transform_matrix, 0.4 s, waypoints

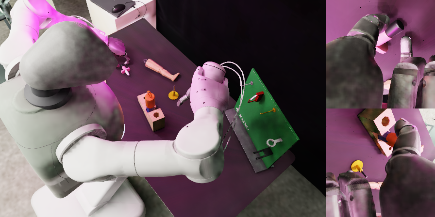R 431 -152 236, -50 3 -86, -86 -12 50, 94, tips -62 -44 199, -62 -157 197, -26 -78 97, -6 -81 91, 13 -87 80. L 425 351 17, -1 -7 -100, 99 -16 0, 29, tips -49 79 193, -51 119 194, -28 80 95, -8 83 91, 11 89 81. Camera -20 -527 1156, 33 39 -86, 77 -64 0
right matrix: 0.088 -0.860 -0.503 0.431 -0.992 -0.120 0.032 -0.152 -0.088 0.497 -0.863 0.236; gripper: 0.094; thumb: -0.062 -0.044 0.199; index: -0.062 -0.157 0.197; middle: -0.026 -0.078 0.097; ring: -0.006 -0.081 0.091; little: 0.013 -0.087 0.080
left matrix: 0.158 0.987 -0.009 0.425 0.985 -0.158 -0.074 0.351 -0.075 0.003 -0.997 0.017; gripper: 0.029; thumb: -0.049 0.079 0.193; index: -0.051 0.119 0.194; middle: -0.028 0.080 0.095; ring: -0.008 0.083 0.091; little: 0.011 0.089 0.081

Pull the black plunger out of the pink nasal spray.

right matrix: 0.088 -0.860 -0.504 0.431 -0.992 -0.120 0.032 -0.152 -0.088 0.497 -0.863 0.236
left matrix: 0.160 0.987 -0.009 0.425 0.984 -0.160 -0.075 0.350 -0.075 0.003 -0.997 0.013
